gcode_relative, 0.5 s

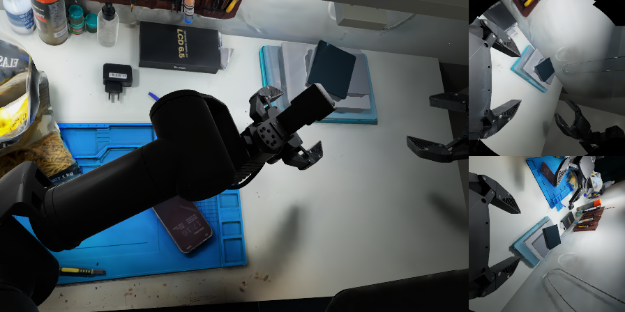R 440 -390 164, 45 55 -70, 78 -62 2, 107. L 422 -145 162, 47 -67 -57, -82 -57 0, 108. Camera 147 206 863, 26 -29 -92, -5 -96 29

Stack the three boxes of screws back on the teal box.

T1 G91 G1 X2.3 Y1.8 Z-1.1 A0.2 B-0.3 C0.0 S107.6
T2 G91 G1 X1.5 Y0.8 Z-2.5 A0.1 B0.1 C0.1 S107.9
